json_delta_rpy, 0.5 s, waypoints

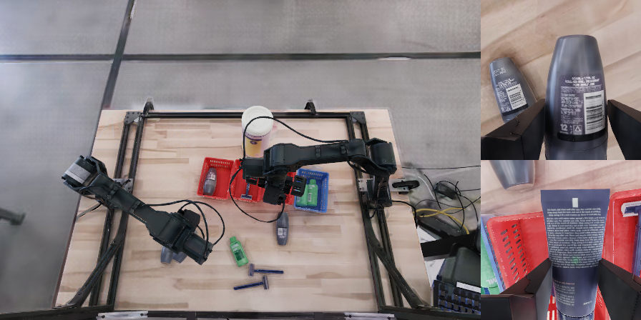R 22 -98 106, 1 -1 -100, 27 96 -1, 31. L -164 189 91, 0 0 -100, -43 -90 0, 44. Camera -302 3 1050, 41 1 -91, 0 -100 -1

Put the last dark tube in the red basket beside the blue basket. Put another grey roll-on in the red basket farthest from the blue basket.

{"right": {"position": {"x": 28.3, "y": -17.0, "z": -4.0}, "rotation": {"roll": 0.2, "pitch": -0.1, "yaw": 4.8}, "grip": 0.24}, "left": {"position": {"x": 0.0, "y": 0.0, "z": -0.1}, "grip": 0.36}}
